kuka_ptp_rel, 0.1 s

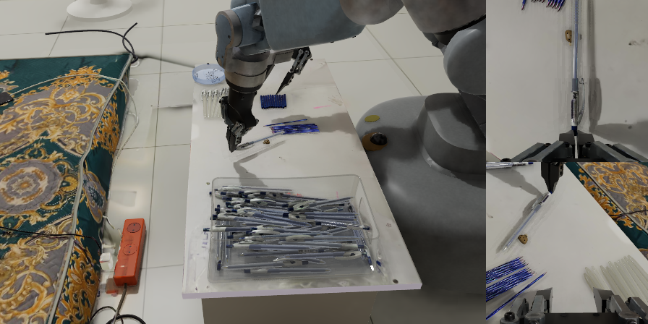R joints -70 71 11 111 -33 -30 -45, 392 -36 75, 47 48 -74, 86 -44 26, 42. L joints -4 -48 67 -87 25 1 51, 468 149 30, 16 -13 -98, -59 79 -20, 4. Camera 384 906 609, 6 -77 -63, -100 -7 -1

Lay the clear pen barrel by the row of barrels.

R: PTP_REL {A1 1.10, A2 1.63, A3 -0.85, A4 -1.92, A5 -0.23, A6 -0.04, A7 0.43}
R: GRIP(31.9)
L: PTP_REL {A1 0.83, A2 0.06, A3 -0.65, A4 -0.52, A5 -0.63, A6 2.46, A7 -0.75}
L: GRIP(0.0)
